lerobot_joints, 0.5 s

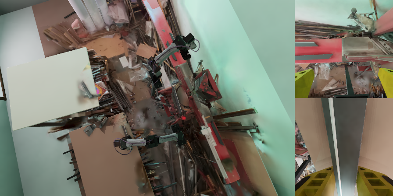R joints 166 155 132 -67 5 -104, -491 -166 -51, 1 9 -100, -100 1 -1, 27. L joints 13 78 97 -83 7 11, 278 351 296, 45 -2 -89, 0 -100 2, 94. Camera -248 -97 1397, 7 17 -98, 93 -36 0
{"right_j1.pos": 165.6, "right_j2.pos": 154.9, "right_j3.pos": 132.2, "right_j4.pos": -66.7, "right_j5.pos": 5.2, "right_j6.pos": -104.1, "right_grip.pos": 29, "left_j1.pos": 13.1, "left_j2.pos": 78.1, "left_j3.pos": 97.4, "left_j4.pos": -83.4, "left_j5.pos": 7.1, "left_j6.pos": 11.0, "left_grip.pos": 100}

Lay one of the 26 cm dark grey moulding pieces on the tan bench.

{"right_j1.pos": 165.6, "right_j2.pos": 155.8, "right_j3.pos": 129.6, "right_j4.pos": -63.3, "right_j5.pos": 5.7, "right_j6.pos": -104.1, "right_grip.pos": 0, "left_j1.pos": 13.1, "left_j2.pos": 78.1, "left_j3.pos": 97.4, "left_j4.pos": -83.4, "left_j5.pos": 7.1, "left_j6.pos": 11.0, "left_grip.pos": 100}
